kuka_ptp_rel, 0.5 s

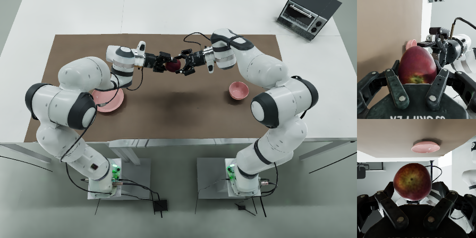R joints 14 6 5 -122 83 116 57, 499 -6 225, -6 93 -35, -100 -5 2, 87. L joints -37 3 10 -125 -91 122 34, 506 1 219, 7 -94 -34, 2 -34 94, 69. Camera -213 1 1156, 39 -2 -92, -1 -100 2

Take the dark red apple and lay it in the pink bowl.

R: PTP_REL {A1 0.59, A2 0.58, A3 0.41, A4 0.51, A5 0.22, A6 1.00, A7 -0.05}
R: GRIP(83.1)
L: PTP_REL {A1 0.00, A2 0.00, A3 0.05, A4 -0.02, A5 0.00, A6 -0.14, A7 0.00}
L: GRIP(28.8)
